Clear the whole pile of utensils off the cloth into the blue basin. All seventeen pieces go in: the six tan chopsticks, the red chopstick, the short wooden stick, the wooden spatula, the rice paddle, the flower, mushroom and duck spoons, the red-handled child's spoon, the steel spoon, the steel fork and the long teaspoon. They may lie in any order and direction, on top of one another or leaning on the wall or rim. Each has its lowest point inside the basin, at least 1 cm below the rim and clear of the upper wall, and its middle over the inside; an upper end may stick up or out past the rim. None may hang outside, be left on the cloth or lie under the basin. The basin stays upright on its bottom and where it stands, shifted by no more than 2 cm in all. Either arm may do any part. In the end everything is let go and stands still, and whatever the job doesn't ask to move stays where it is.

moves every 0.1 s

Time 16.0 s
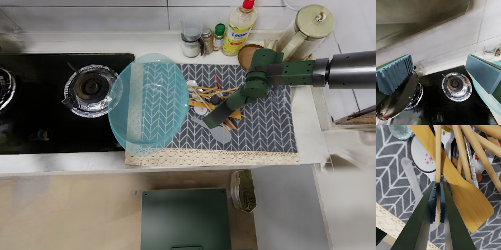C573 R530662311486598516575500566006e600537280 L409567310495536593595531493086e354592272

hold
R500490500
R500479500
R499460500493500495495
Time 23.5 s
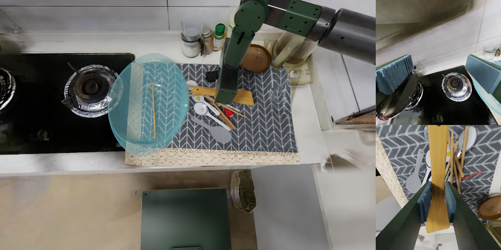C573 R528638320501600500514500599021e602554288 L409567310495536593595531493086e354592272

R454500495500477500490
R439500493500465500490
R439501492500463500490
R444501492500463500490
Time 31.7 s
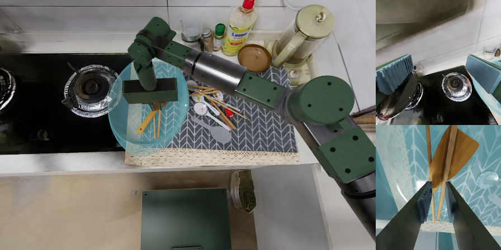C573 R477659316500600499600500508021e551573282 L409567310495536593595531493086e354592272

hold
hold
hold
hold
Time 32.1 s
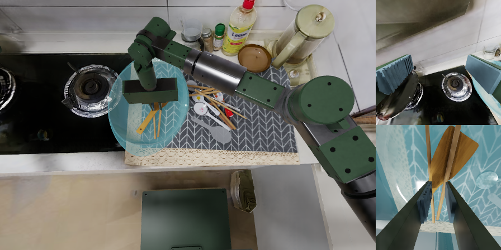C573 R477659317500600500600500508021e552573282 L409567310495536593595531493086e354592272

hold
R506489501
R512478502
R525464505501488500500
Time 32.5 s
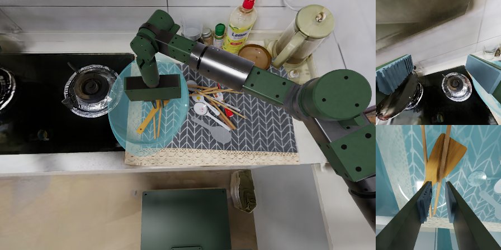C573 R481653317500600500599500512021e556569283 L409567310495536593595531493086e354592272

R536453507501477500500
R546461509500471500500
R552473510500466500500
R555487510500465500500
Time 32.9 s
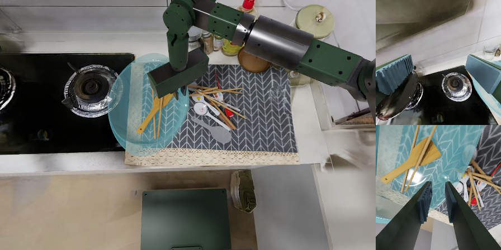C573 R501639320501600499582500558021e576558287 L409567310495536593595531493086e354592272

R558497510500465500500
R559508511500469500500
R559516510500472500500
R544516507500484501500
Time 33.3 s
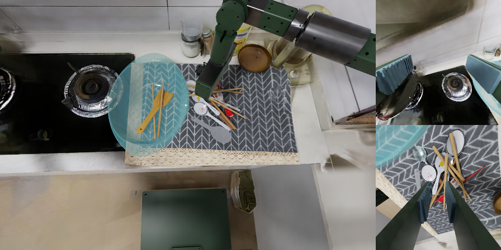C573 R525642325501600500548500588021e598558290 L409567310495536593595531493086e354592272

R531515505500495501500
R515508502
R503502501
hold
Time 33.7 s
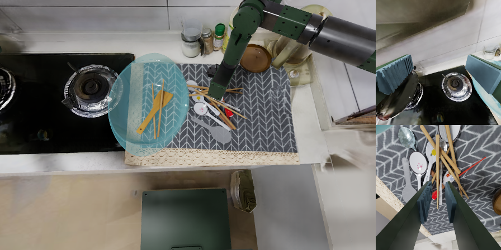C573 R532646326501600500546500589021e605560291 L409567310495536593595531493086e354592272

hold
R495510502502500503500
R490521503504500506500
R489532503504500507500
R490538504504501508500
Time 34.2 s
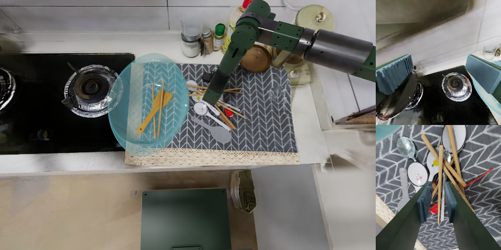C573 R526656327491599505545500589021e607565292 L409567310495536593595531493086e354592272

R495529502502500504500
R499518501
R499509501500500500479
R499503500500500500479
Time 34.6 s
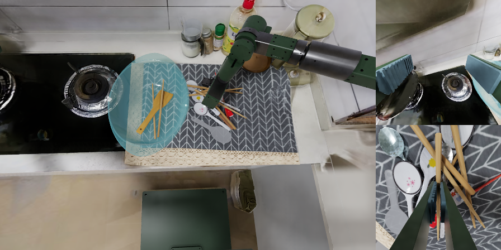C573 R526663328489599506546500589006e609569293 L409567310495536593595531493086e354592272

R500501500500500500494
R500501500500500500495
R500500500500500500495
hold
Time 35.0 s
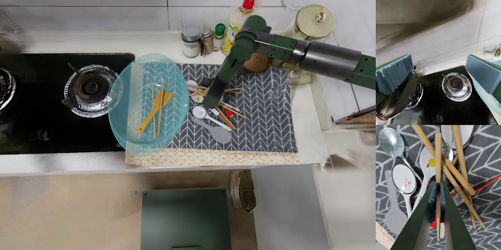C573 R526663328489599506546500589006e608569293 L409567310495536593595531493086e354592272

hold
hold
R500490500
R500479500
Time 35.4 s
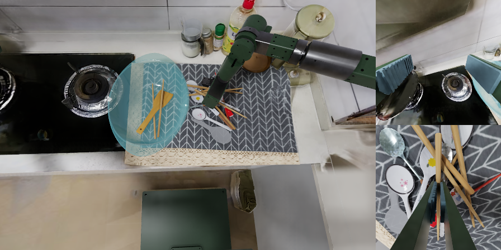C573 R526662328489599506546500589006e608569293 L409567310495536593595531493086e354592272

R500460500497500496495
R500446500495500491495
R497452500496500493495
R498464500497500495495
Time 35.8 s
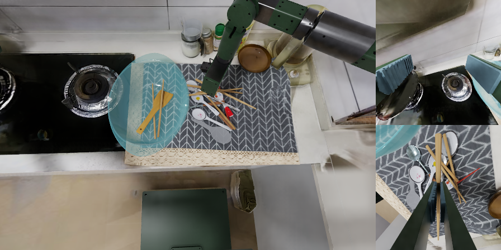C573 R526641329499600500546500589006e601559290 L409567310495536593595531493086e354592272

R499482500
R499496500
hold
hold
R487499500500506500495
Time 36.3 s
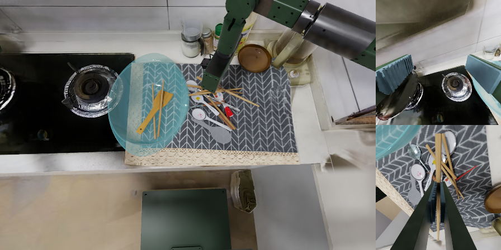C573 R526638329501600500548500588006e597558290 L409567310495536593595531493086e354592272

R475500501500512500495
R462500501500523500495
R453500502500533500495
R454501500500533500495
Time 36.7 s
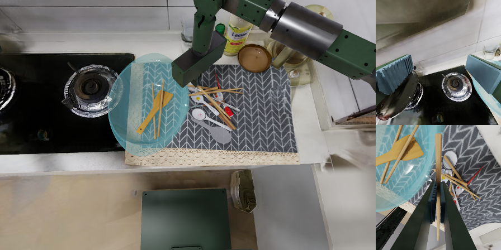C573 R509638329500600500579500562006e581559288 L409567310495536593595531493086e354592272

R458501500500533500495
R459501501500534500495
R457501501500535499495
R455509500500534499495
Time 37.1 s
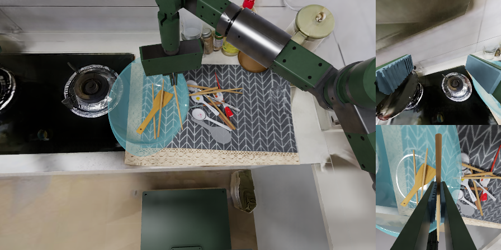C573 R491638330500600500599500511006e560564283 L409567310495536593595531493086e354592272

R453518499500532500495
R466535498500520500495
R479549497499509500495
R490540497499504500495
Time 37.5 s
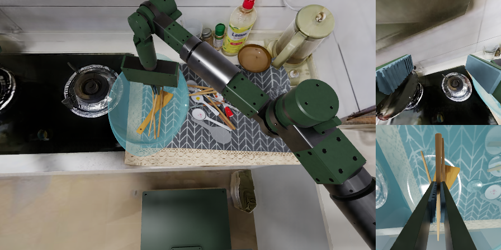C573 R478653328500600501599500485006e544579278 L409567310495536593595531493086e354592272

R497527499
R499514500499500500516
R500505500499500500516
R500501500500500500506
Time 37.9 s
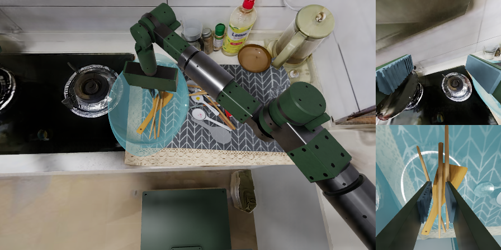C573 R477658328500600500599500485021e544585278 L409567310495536593595531493086e354592272

hold
hold
hold
hold
R505486501
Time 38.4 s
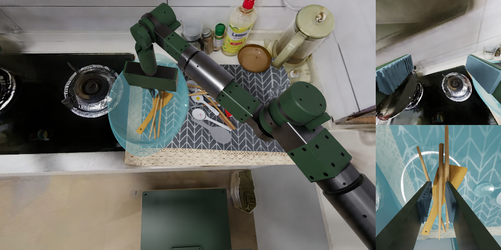C573 R478658328500600500599500485021e545584279 L409567310495536593595531493086e354592272

R510472501500502500500
R525459503500517500500
R537450505500531500500
R548465507500536500500
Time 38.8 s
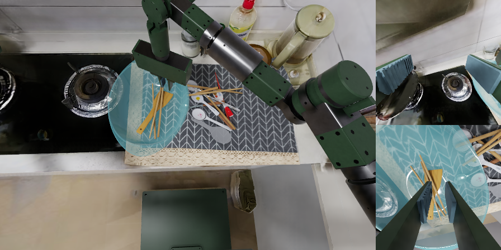C573 R489641330500600500588500453021e559578286 L409567310495536593595531493086e354592272

R553482507500538500500
R556494507500538500500
R556500507500539500500
R560509507500537500500
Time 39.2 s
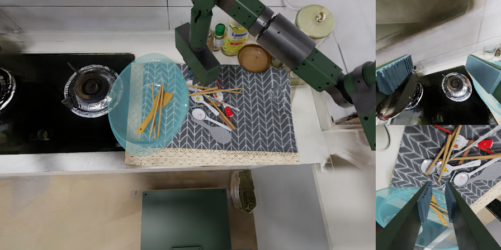C573 R513638333500600500546501411021e584578293 L409567310495536593595531493086e354592272

R563515507500535500500
R550518506500522500500
R535517504500509500500
R518509502500504500500
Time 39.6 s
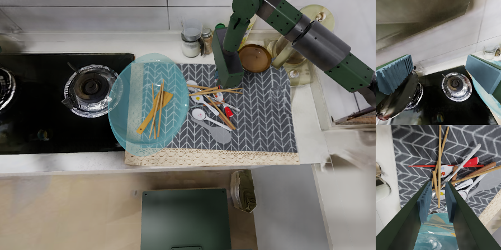C573 R532645336500600500518500402021e603581295 L409567310495536593595531493086e354592272

R504502501
hold
hold
R508512501499500502500
R517523502499500503500
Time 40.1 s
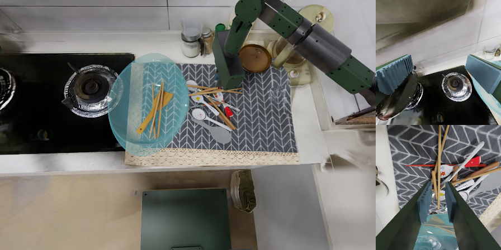C573 R532647335498600500519500402021e605583295 L409567310495536593595531493086e354592272

R518536502499500504500
R514545501499500505500
R507535500
R501521500
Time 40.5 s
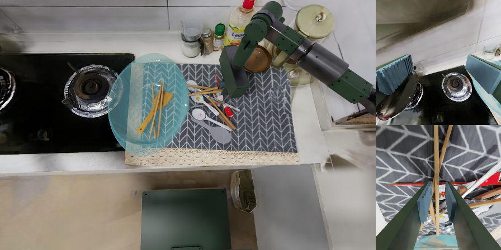C573 R540664336494600498517499402021e614593294 L409567310495536593595531493086e354592272

R499510500500500500479
R500504499500500500479
R500501499500500500495
R500500500500500500495
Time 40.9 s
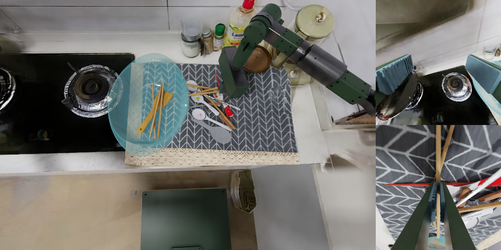C573 R539665337493600498518500402005e615594294 L409567310495536593595531493086e354592272

R500500500500500500495
hold
R501489500
R503477501
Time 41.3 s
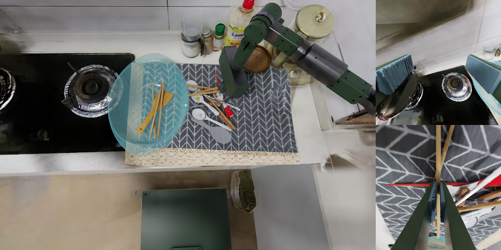C573 R540663337494600498518500402005e614592294 L409567310495536593595531493086e354592272

R509457502501500497495
R513442503501500494495
R507449503501500496495
R501461501501499497495
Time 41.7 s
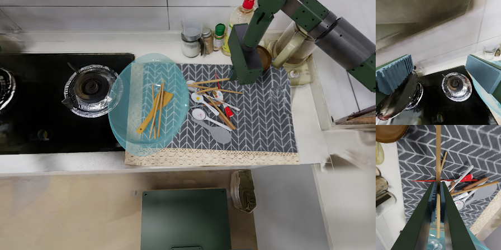C573 R544642338499600500517500402005e613580294 L409567310495536593595531493086e354592272

R499479500
R499495500
hold
hold
R487500497500496500495
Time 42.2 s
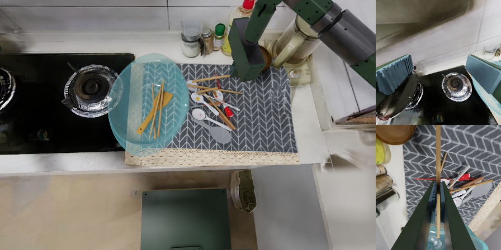C573 R542638338501600500519500402005e610577294 L409567310495536593595531493086e354592272

R473500494500492501495
R452500489500482500495
R437500486500474500495
R431500484500468500495
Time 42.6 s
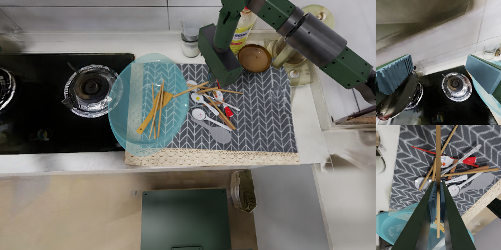C573 R521639332500600499549499413005e593576294 L409567310495536593595531493086e354592272

R431500484500464500495
R430500484500465500495
R431500484500466500495
R435505484500471500495
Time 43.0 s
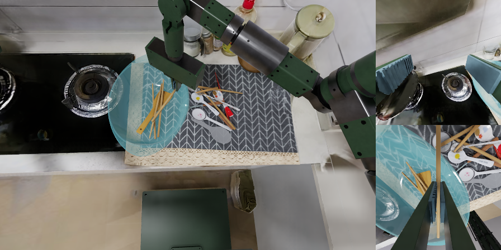C573 R493639325501600499587499450005e566576289 L409567310495536593595531493086e354592272

R440510486500477500495
R462530490500487500495
R481550493500495500495
R494543498
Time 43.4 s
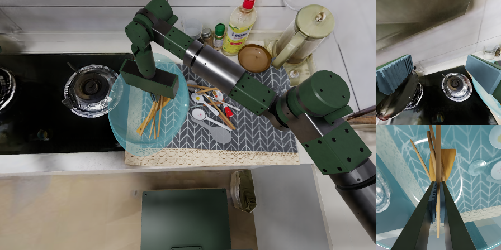C573 R478653322500600499594500466005e551581282 L409567310495536593595531493086e354592272

R498530499
R500515500500500500516
R500505499500500500516
R500501500500500500507
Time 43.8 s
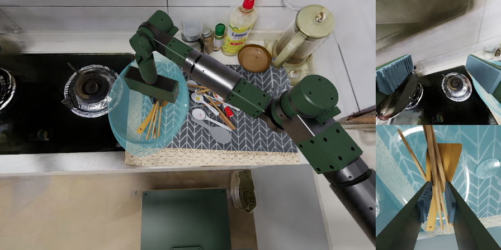C573 R478659321500600499594500467021e551585283 L409567310495536593595531493086e354592272

hold
hold
hold
hold
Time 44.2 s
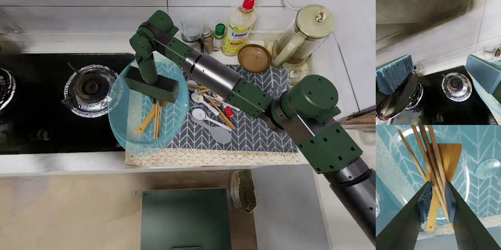C573 R478659321500600499594500467021e551585283 L409567310495536593595531493086e354592272

R506490502
R511480503
R522466507500511500500
R531455511500521500500
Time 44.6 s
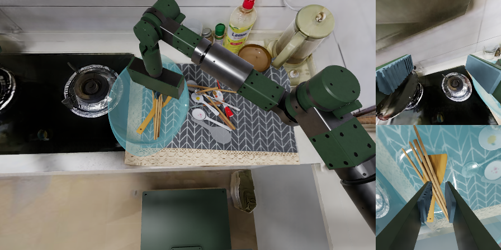C573 R484648323500600500590499456021e558580286 L409567310495536593595531493086e354592272

R541462514501527500500
R548472516501532500500
R553486517500533500500
R555499518500534500500
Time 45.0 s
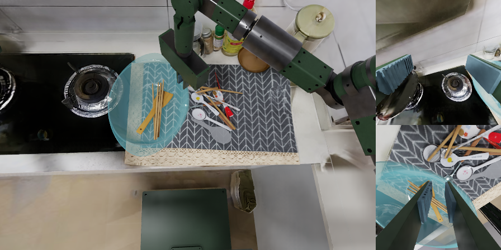C573 R504638330500600500558500419021e577574291 L409567310495536593595531493086e354592272

R555509518500530500500
R555517517500526500500
R541517513500516500500
R527514508500505500500
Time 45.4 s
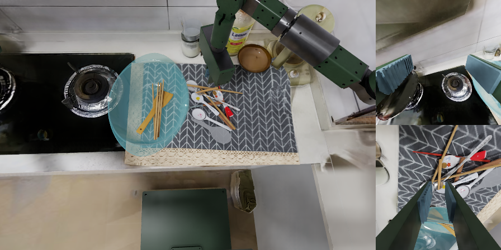C573 R524643337501600500530500405021e594576294 L409567310495536593595531493086e354592272

R513508504
R503502501
hold
hold
R500513500500501500500
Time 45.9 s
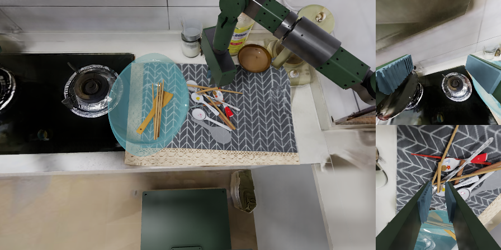C573 R525646337501600500530500404021e596578295 L409567310495536593595531493086e354592272

R500525499500503500500
R500535499499503500500
R500542499499503500500
R500532499
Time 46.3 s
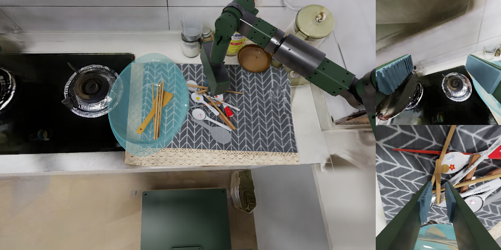C573 R526661337501600499525499403021e596585295 L409567310495536593595531493086e354592272

R500519499
R500509500500500500479
R500502501501500500479
R500501500500500500493
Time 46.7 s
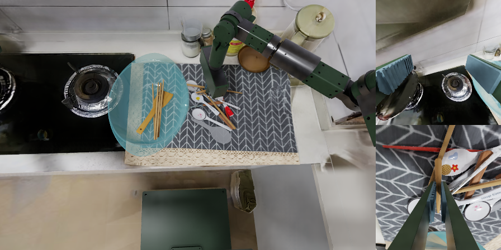C573 R526664337500600500525500403007e597587295 L409567310495536593595531493086e354592272

R500500500500500500493
R500500500500500500493
hold
hold
R500489500
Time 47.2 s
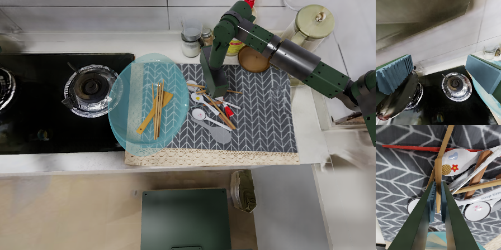C573 R526664337501600500525500403007e597586295 L409567310495536593595531493086e354592272

R500478500
R500458500
R500442500
R499449501
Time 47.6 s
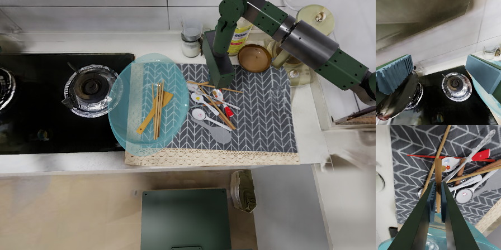C573 R526646337501600500524500403007e596577295 L409567310495536593595531493086e354592272

R499462501
R500481500
R500495500
hold
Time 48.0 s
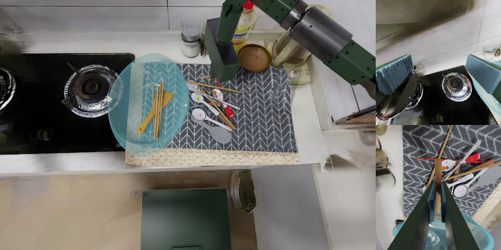C573 R527639338501600500524500403007e595572294 L409567310495536593595531493086e354592272

hold
R488500492500494500493
R476500485500488500493
R461500475500476500493
R451500468500466500493
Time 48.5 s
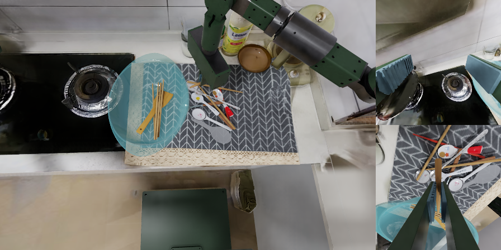C573 R515639329501600500550499414007e588572293 L409567310495536593595531493086e354592272

R448500467500463500493
R450500468500462500493
R452512469500465500493
R454524470500469500493
